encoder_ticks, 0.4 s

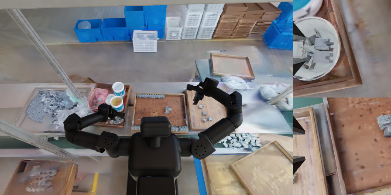R joints -121 -57 137 -89 -41 31 66, 463 -378 217, -11 16 -98, 96 -24 -15, 39. L joints -85 76 -116 -114 -7 24 -49, 386 357 67, 16 0 -99, -94 30 -15, 30. Camera -198 20 1274, 56 3 -83, 1 -100 -2
667,1396,3611,1031,1577,2397,2795,39,1082,2917,731,747,1965,2326,1485,30

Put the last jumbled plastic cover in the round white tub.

667,1396,3611,1031,1577,2397,2795,38,1092,2906,727,756,1968,2329,1499,45
